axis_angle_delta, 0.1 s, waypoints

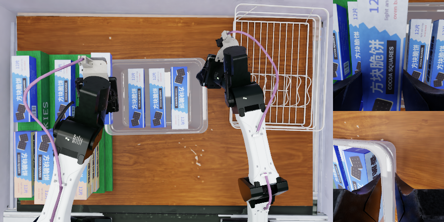R 561 -110 109, 44 39 -81, 3 -90 -42, 17. L 488 198 201, 56 10 -82, 4 -99 -10, 52. Camera 452 8 971, -2 0 -100, 2 -100 0

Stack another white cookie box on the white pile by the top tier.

right position: 0.0 -0.1 -0.3; rotation: -0.86 0.37 -0.35 1.4; gripper: 0.0
left position: 1.1 4.0 -0.1; rotation: -0.12 0.43 -0.90 2.3; gripper: 1.1
